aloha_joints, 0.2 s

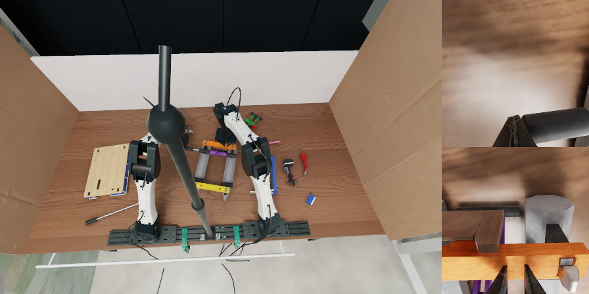R joints 21 129 117 -78 0 34, 408 -94 107, -1 0 -100, -23 -97 0, 13. L joints -11 127 104 -64 11 1, 422 131 65, 0 -19 -98, -23 -96 19, 2. Camera -149 -35 1010, 51 -3 -86, -5 -100 0
[-0.200, 2.218, 1.808, -1.122, 0.190, 0.025, 0.02, 0.366, 2.251, 2.040, -1.366, -0.004, 0.598, 0.13]

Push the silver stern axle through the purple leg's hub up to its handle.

[-0.231, 2.171, 1.776, -1.105, 0.179, -0.016, 0.02, 0.364, 2.292, 1.997, -1.358, 0.001, 0.598, 0.12]
